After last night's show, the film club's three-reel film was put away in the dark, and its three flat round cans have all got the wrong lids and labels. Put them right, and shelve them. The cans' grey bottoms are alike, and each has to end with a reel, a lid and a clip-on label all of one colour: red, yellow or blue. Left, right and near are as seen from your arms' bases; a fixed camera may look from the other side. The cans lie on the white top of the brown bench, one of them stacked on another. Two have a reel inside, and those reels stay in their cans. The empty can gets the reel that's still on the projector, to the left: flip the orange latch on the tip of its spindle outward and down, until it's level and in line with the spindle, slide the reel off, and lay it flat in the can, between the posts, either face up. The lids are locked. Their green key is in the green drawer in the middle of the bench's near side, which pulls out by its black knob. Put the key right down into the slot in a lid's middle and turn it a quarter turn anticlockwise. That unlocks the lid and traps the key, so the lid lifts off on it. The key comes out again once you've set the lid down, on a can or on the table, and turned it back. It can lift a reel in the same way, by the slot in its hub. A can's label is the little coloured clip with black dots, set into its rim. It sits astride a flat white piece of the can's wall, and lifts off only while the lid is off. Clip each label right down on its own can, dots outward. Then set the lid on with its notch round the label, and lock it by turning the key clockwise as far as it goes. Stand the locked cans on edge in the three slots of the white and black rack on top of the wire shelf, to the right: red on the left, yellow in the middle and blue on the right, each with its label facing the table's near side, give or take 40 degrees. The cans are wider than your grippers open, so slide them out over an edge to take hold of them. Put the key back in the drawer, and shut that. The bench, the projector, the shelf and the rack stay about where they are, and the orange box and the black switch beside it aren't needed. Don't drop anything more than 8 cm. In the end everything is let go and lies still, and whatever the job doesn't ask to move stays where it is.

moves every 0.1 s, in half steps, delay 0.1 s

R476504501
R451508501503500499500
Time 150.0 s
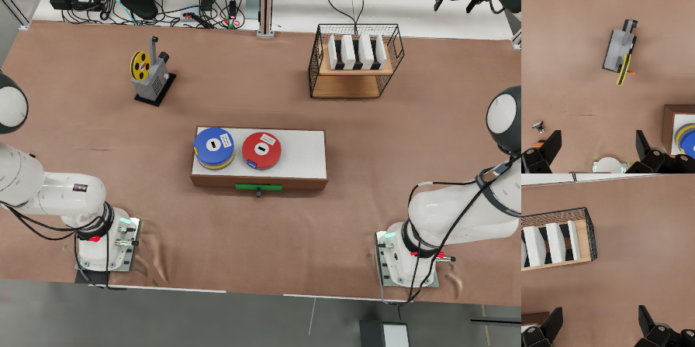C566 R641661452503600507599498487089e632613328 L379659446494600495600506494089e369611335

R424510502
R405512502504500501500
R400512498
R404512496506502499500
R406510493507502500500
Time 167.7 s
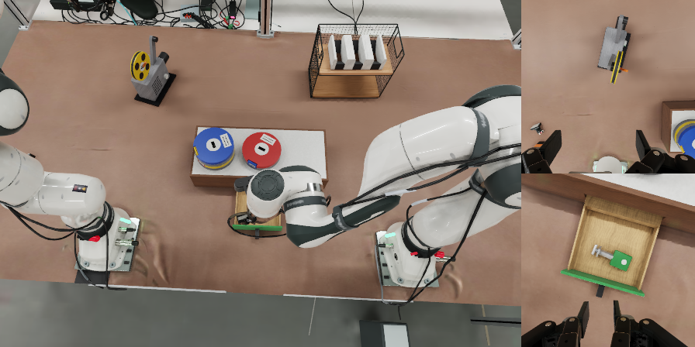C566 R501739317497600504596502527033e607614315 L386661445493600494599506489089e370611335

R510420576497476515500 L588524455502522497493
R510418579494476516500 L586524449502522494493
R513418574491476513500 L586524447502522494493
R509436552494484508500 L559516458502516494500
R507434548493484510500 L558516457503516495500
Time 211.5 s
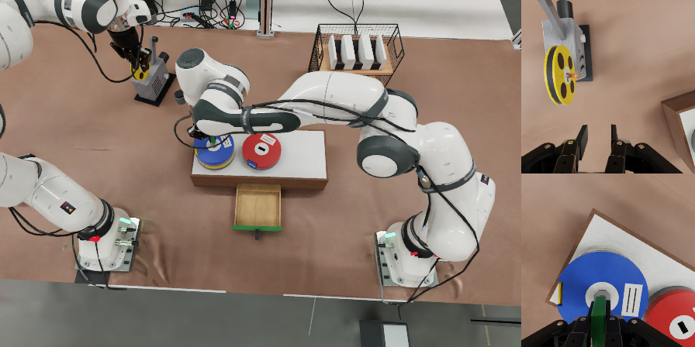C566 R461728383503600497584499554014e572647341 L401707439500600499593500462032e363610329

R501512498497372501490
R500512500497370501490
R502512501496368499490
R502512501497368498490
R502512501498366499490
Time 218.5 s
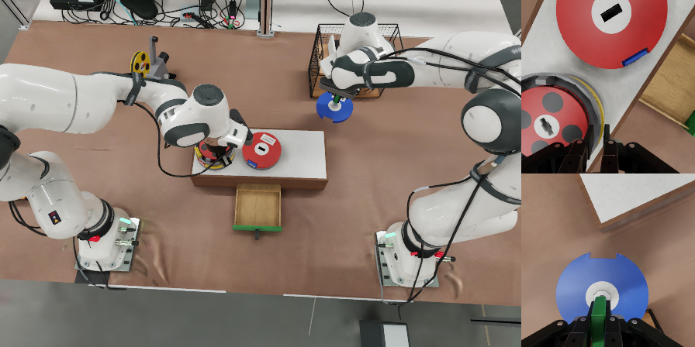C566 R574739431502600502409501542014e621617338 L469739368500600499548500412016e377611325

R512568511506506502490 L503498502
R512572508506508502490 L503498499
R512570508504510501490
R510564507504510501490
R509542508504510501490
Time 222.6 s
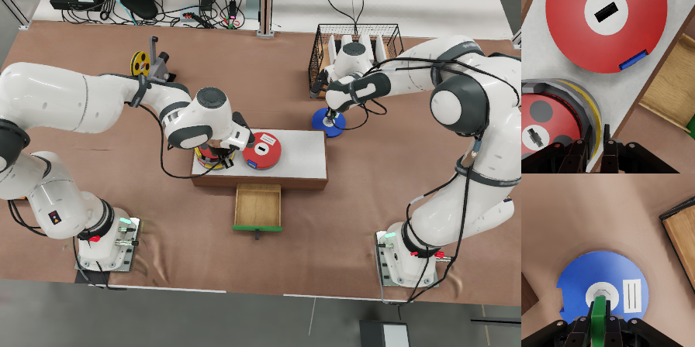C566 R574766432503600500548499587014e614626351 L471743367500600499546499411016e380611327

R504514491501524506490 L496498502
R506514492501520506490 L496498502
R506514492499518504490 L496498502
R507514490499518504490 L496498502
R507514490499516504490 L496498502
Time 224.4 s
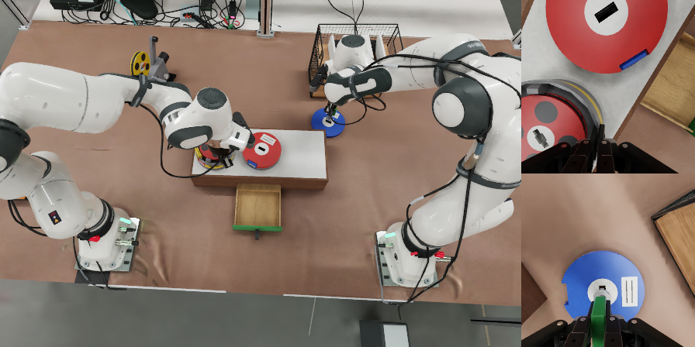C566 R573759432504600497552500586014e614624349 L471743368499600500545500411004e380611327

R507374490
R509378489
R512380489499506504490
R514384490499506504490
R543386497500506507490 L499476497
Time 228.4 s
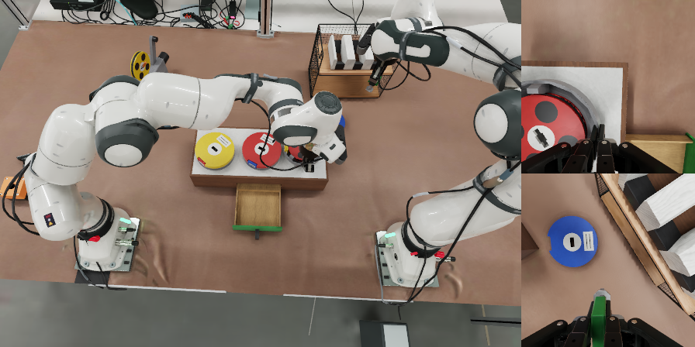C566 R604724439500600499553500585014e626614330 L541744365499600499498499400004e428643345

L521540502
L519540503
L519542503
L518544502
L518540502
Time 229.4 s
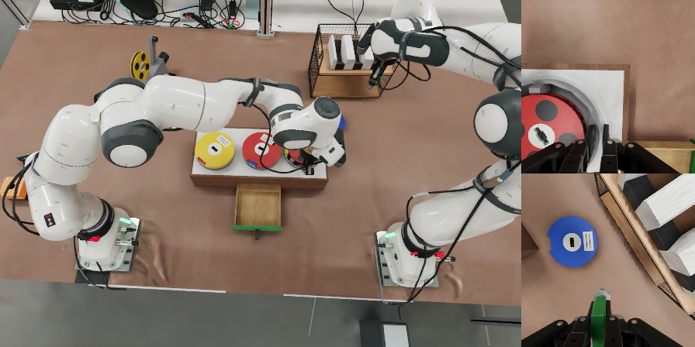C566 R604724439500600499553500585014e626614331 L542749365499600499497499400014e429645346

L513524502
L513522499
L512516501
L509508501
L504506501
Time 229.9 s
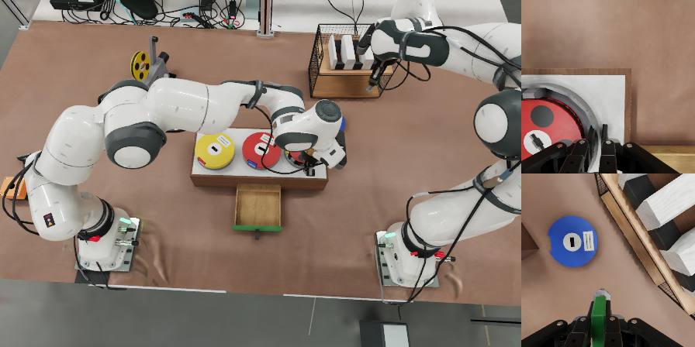C566 R604724439500600499553500585014e626614331 L543751365500600500496500400012e430647346

L500506500
L498506499
L497506498
L496506499
L496506499
L496506499
L496506499
L496506499
L496506499
L496506499
L496506499
L496506499
L497480498
L497456498
L497426498
L495400497
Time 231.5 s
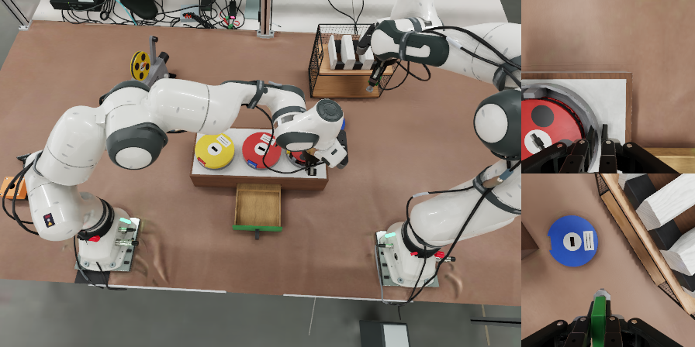C566 R604724439501600499553500585014e626614331 L545750366500600500496500400012e431647346

L490382493
L485402490
L480402487
L477402485
L477394485497500505500
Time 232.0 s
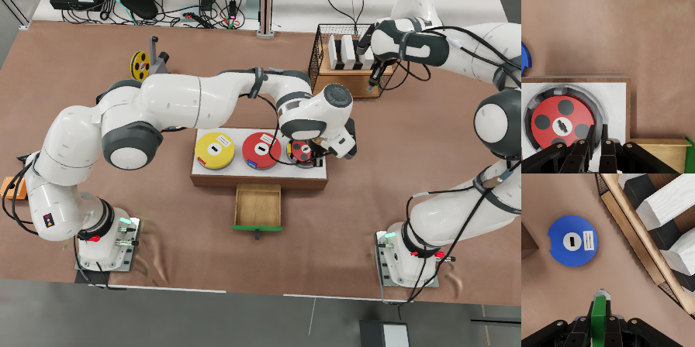C566 R604724439501600499553500585014e626614331 L547735367501600502496502400012e430645345

L477410485495500504500
L473406487495498504500
L466402490495496504500
L463394490495496504500
L466410487493496503500
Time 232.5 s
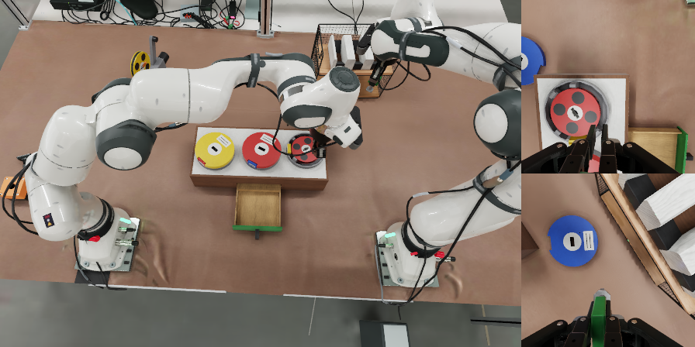C566 R604724439501600499553500585014e626614331 L546721368500600503496503400012e428642344

R487500491 L447422496493492503505
R472500484 L428434507492488502505
R462500477 L410438517491484503500
R468500479 L415452508491486503500
R459500468 L402466510492484504505
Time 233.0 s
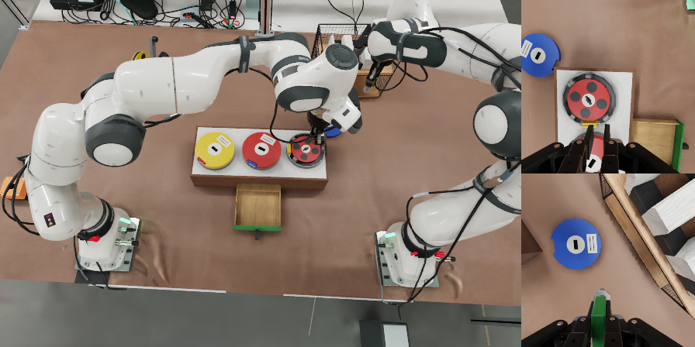C566 R600724438501600499553501585014e625614330 L542709374501600503500503400017e424638344

R450500460 L394478508492482504505
R436500448 L383486514492478504500
R449498454 L399488507492480502500
R447494450 L397488511493478500500
R445494449 L396488512494476498500
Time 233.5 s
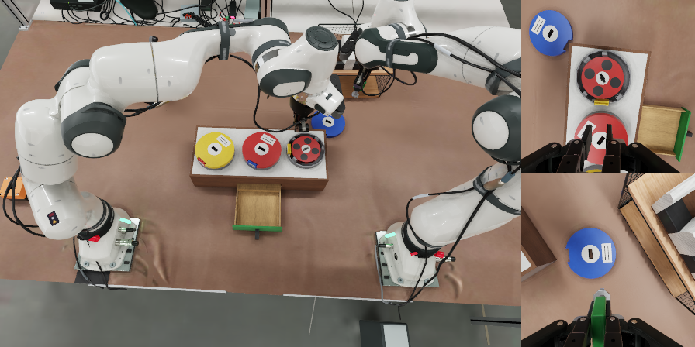C566 R589724433501600498553501585014e623614329 L529706381499600502508502400022e415630345

R438494445 L388490517494474498500
R453496452 L403490508496478499500
R448496451 L401490508496476499509
R447496450 L398490509495476497509
R436496448 L392492515495474497509
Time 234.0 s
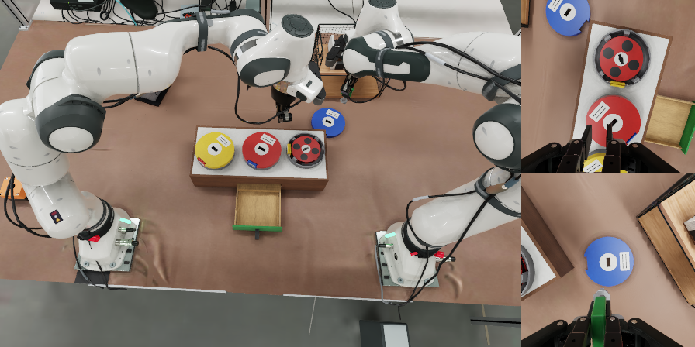C566 R577724426501600498553501585014e622613326 L517706389498600502517503402026e406624344

R451496455503500499490 L406492505495478497500
R446496455 L402492507495476497500
R444498453 L399492507495476497500
R438498449 L393492513495474497500
R454498457 L408492504495476497500
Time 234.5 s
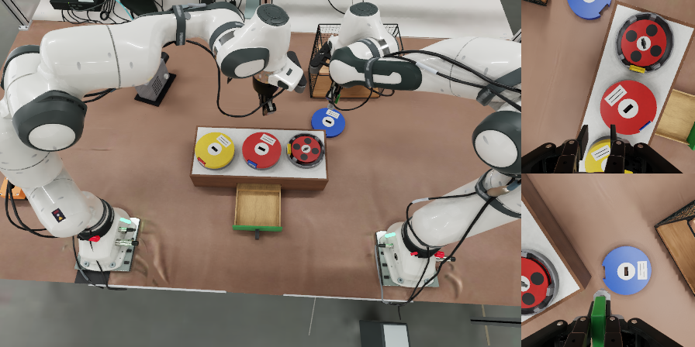C566 R564724419502600498553501585014e620613325 L504706397498600502527503404031e399620343

R452498456 L407492506495476497509
R449498457 L405492506493474496509
R440498453 L399494512493472496508
R452498461 L414494503493476496500
R446498462 L411494503496476495504
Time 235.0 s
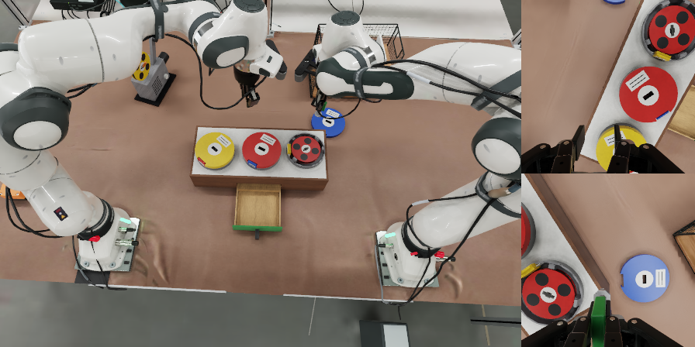C566 R553724411502600498553501585014e618613324 L490706406497600502537503407040e392617341

R442498464 L408494504496476495500
R432498462501500498490 L401494508496474495500
R445500471 L416494500494478494500
R441502470 L415494501494476494505
R435506471 L411494503494476494505
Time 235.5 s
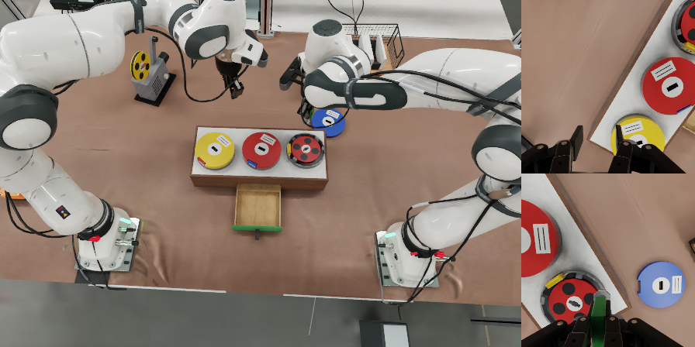C566 R541723403503600499553500585014e616613323 L477705414497600502547503412044e387615339

R426508467 L403496508494474494505
R438508473 L419496499496478492500
R435508471 L418496501496478492505
R433506470 L415496501497478493505
R424506466 L409496507497476493500
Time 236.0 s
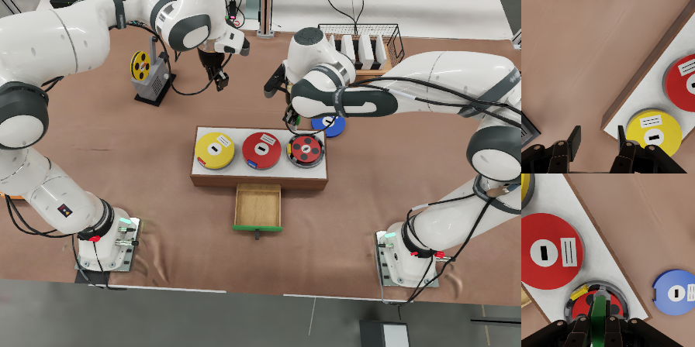C566 R530723397503600499553499585014e613614324 L465705422497600501556503417051e382613338

R438506473 L425496498496480492500
R435506471 L421494500496480492505
R431506471 L420494502496478492505
R422506465 L411496508496478492500
R435508471 L427496497496480492500
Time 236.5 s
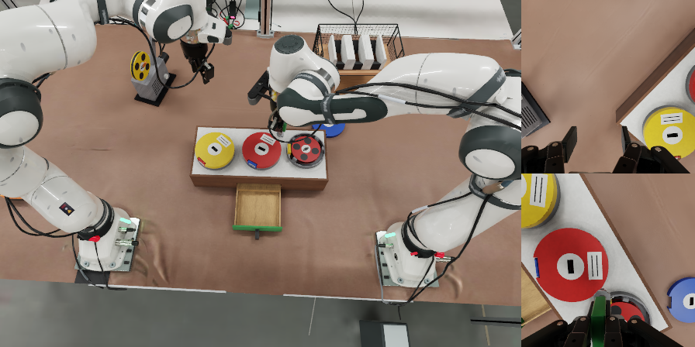C566 R518723390503600499553499585014e609616327 L451705430496600501564503423058e379613338

R438514473 L425496498496480492500
R442518476497500498490 L423496500496480492500
R440522475 L416496507497480493500
R450520481 L430496497497482493500
R464530488 L428496500497482493509
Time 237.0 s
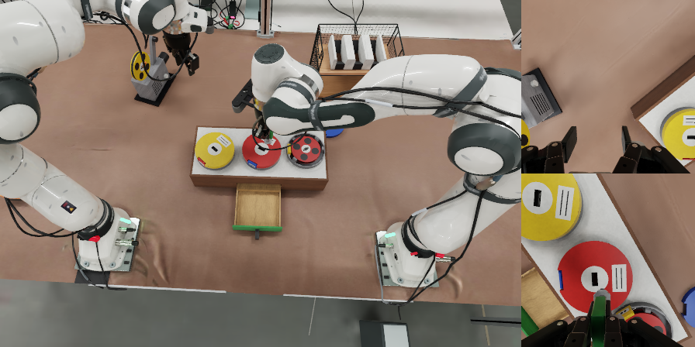C566 R507725384504600499553499585014e605618330 L438705438496600501572503431059e377612338

R479538496 L424496502497482493509
R487546501 L415496508498480492508
R489540502 L431496500498484492500
R486528503 L431496502498482492504
R486516503 L430496504497482493500
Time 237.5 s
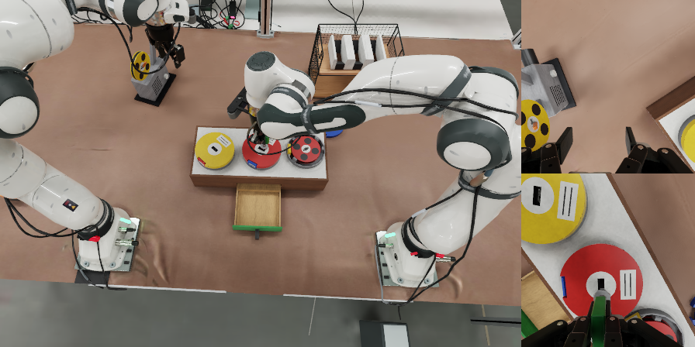C566 R505730383506600497553499584014e602620333 L425705445496600501579503439067e375612339

R486508503 L423494511497480493500
R486506503 L437494504497484493500
R489506502 L436494510498482492505
R494506501 L437494516498482492505
R497506501 L428494525498480492505
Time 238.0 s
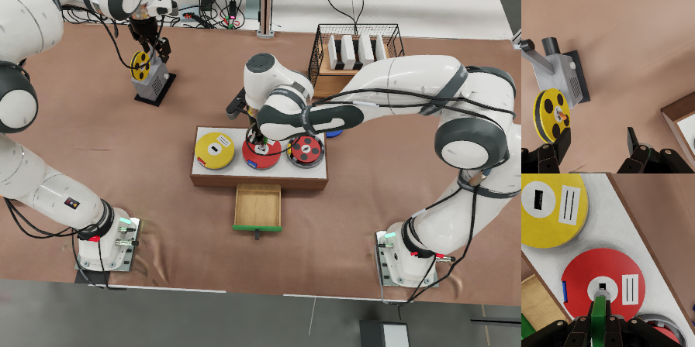C566 R504731383504600497553500585014e601621334 L412705451496600501585503447074e373612340

R500504500 L446496517497484493500
L445500521497482493500
L445502526496482492500
L435502533496478492500
L448502523496482492500
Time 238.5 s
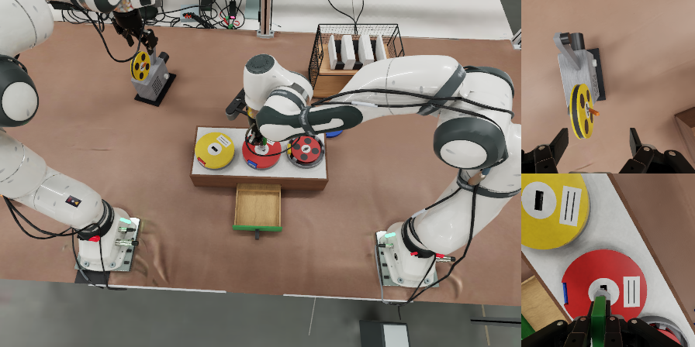C566 R503732383504600497553500585014e601621334 L399704458496600502589504455077e372613342

L454510522496484492508
L463514516494486491508
L468516512494486491507
L471516512495486489500
L483510503497490491500
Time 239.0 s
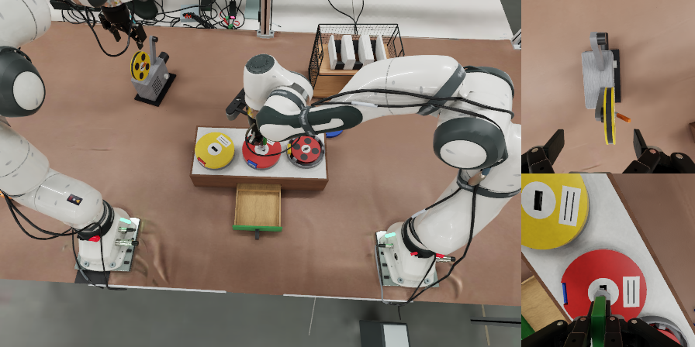C566 R503732383504600497553500585014e601621334 L388706464495600501593505463084e372614347

L495514497497492491500
L506518492498494489500
L509520489498496489500
L509522487498496489500
L507524486498496489500
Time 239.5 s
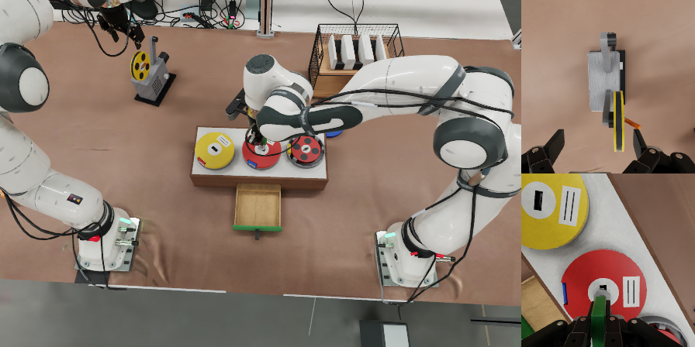C566 R503732383504600497553500585014e601621334 L386709467495600501594505465084e372615350

L507524483498496489500
L506524480498496489500
L506518477498496489500
L506512477498496489500
L506508477498496489500
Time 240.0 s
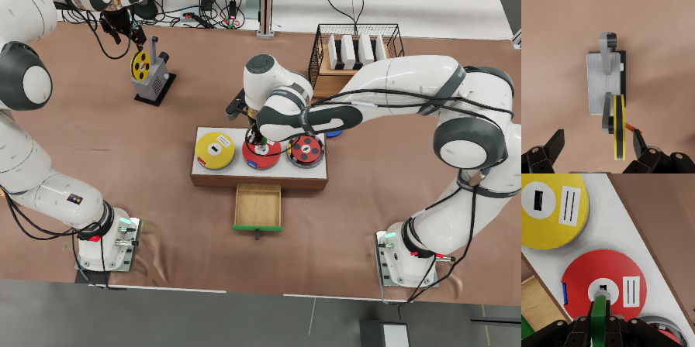C566 R503732383504600497553500585014e601621334 L386712467495600500593505465084e373616351

L506506477498494489500
L506506477498494489500
L506506477498494489500
L503504478498496492500
L501498481
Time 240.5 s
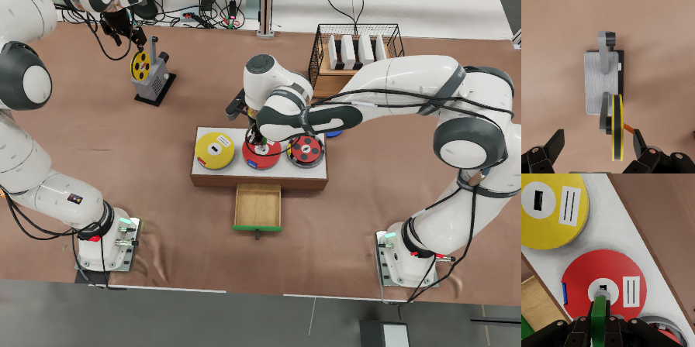C566 R503732383504600497553500585014e601621334 L386714467498600500594502466084e372616351

L503494485
L503490488
L504490491
L503494495
hold
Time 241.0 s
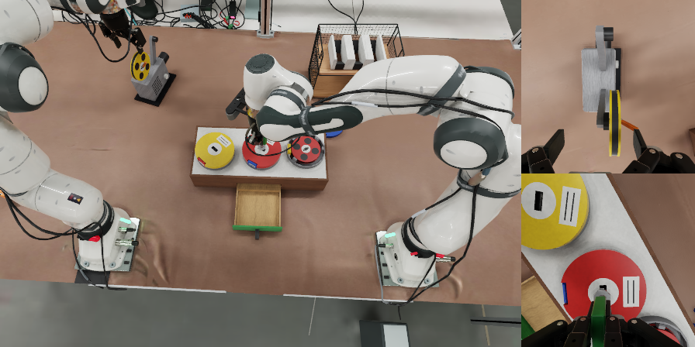C566 R503732383504600498553500585014e601621334 L387713465500600499594500467084e372615349

hold
L498504503
L498504503
L499502504
L499502504
L499502504
L499502504
L499502504
L499502504
L499502504
L499502504
L499502504
L499502504
R499508502 L497516501
R499516502502500501490 L495530497
R499522502 L497544493
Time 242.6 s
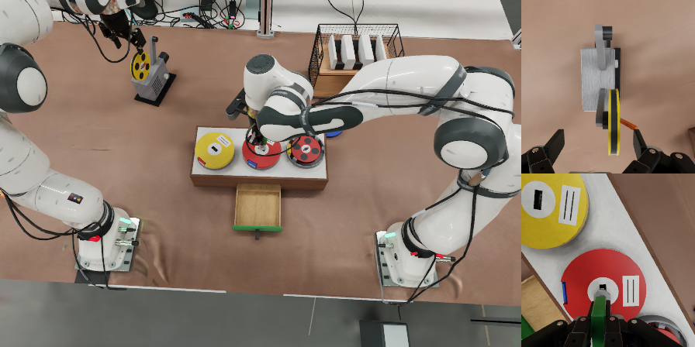C566 R503732383504600498553500585014e601621334 L387714464500600500594500467084e371615349

R497526501 L501554491
R497526501500482500490 L508554488
R496524502500466500490 L512550489
R496522502498464499490 L515540488
R494522501498468499490 L515534488
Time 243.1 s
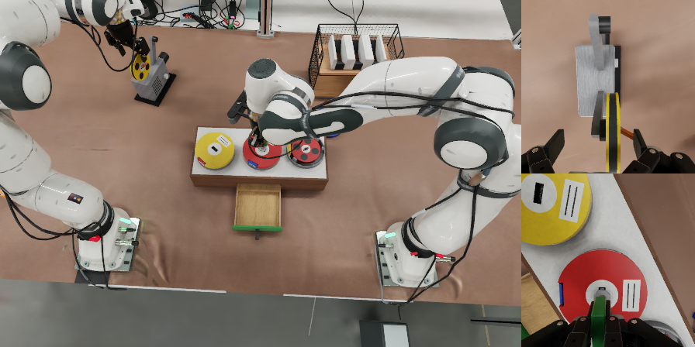C566 R504735383503600499547499588014e601621334 L387723464499600500594500466084e372616351

R492520502497494501490 L512528489
R492520502497516501490 L509526489
R492520502497530501490 L507526490
R492518502497536501490 L504524491
R492516502497526501490 L504522491
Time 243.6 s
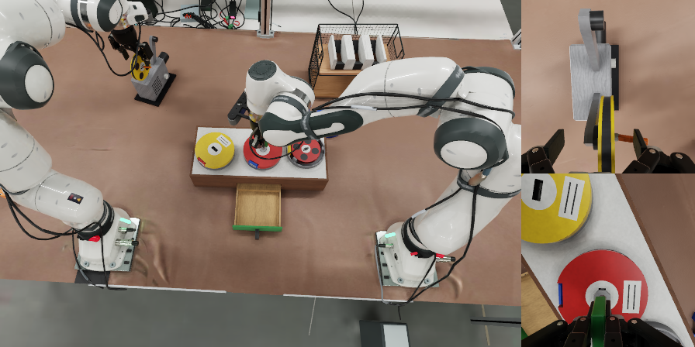C566 R504736383504600500550499587014e601621334 L389727464499600500594501465084e373616352

R490516501497514501490 L504516491
R490514501497506501490 L504492491
R490514501 L504472491
R490514501 L504466491
R490514501 L505456489498498499479
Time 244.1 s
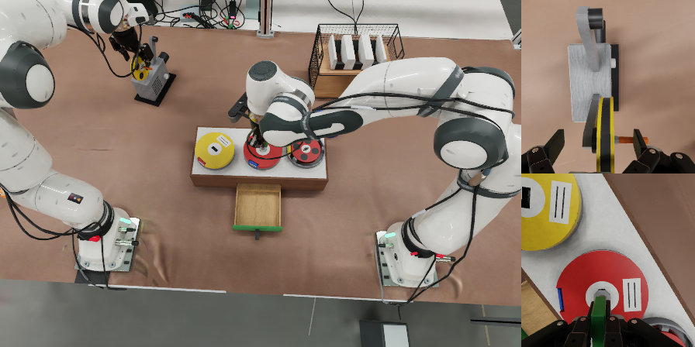C566 R504736383503600500556498582014e601621334 L389728464499600500594501465084e373617353

R490514501 L506450484498498499479
R492514502 L508448481496498499479
R492514502 L506452480
R490514501 L504456479
R490514501 L503464481
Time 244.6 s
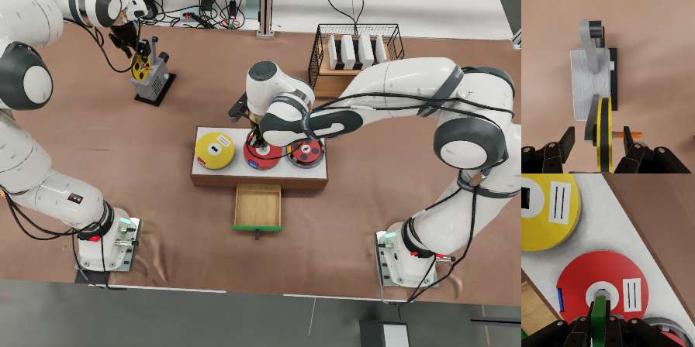C566 R504736383503600500557498582014e601621334 L390723465500600500594500465063e373616352

R490514501 L504466479497496501478
R492514502 L506466480497496501478
R492514502 L507466478497496501478
R490514501 L504470479497496501495
R490514501 L502474479
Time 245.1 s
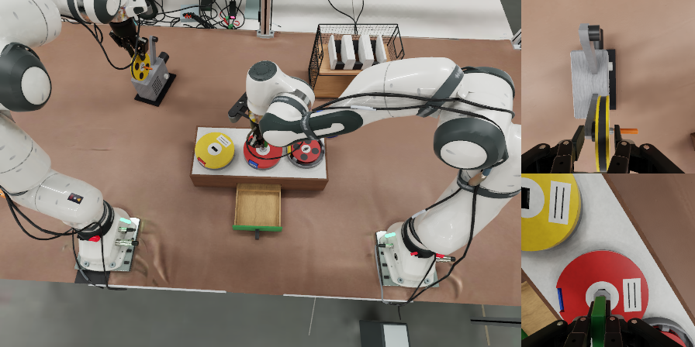C566 R504736383503600500557498582014e601621334 L390720464500600501594500465040e372616351

R492514502 L500478478
R490514501 L500480478
R490514501 L500480478
R490514501 L501482484
R490514501 L501486488
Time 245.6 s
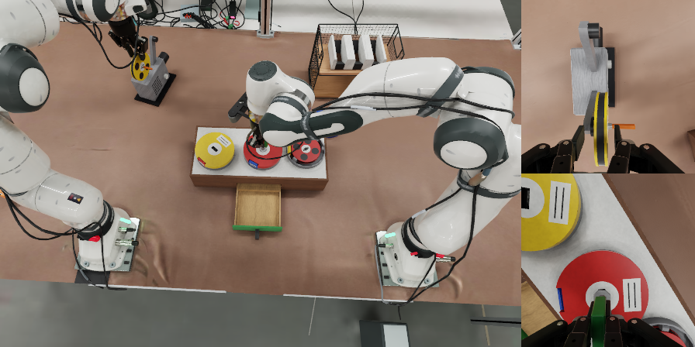C566 R504736383503600500557498582014e601621334 L391718463500600499594500466040e372615350

R490514501 L500494493
R490514501
R490514501 L498506499
R490514501 L497508501
R490514501 L496508499
R492514502 L494506501
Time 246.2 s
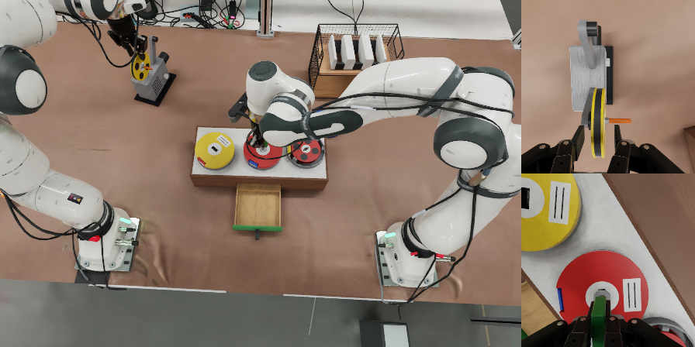C566 R504736383503600500557498582014e601621334 L391716462500600499594499467040e372615348

R490514501 L496504502
R490514501 L497502505
R490514501 L497502505
R490514501 L497502505
R490514501 L499502504
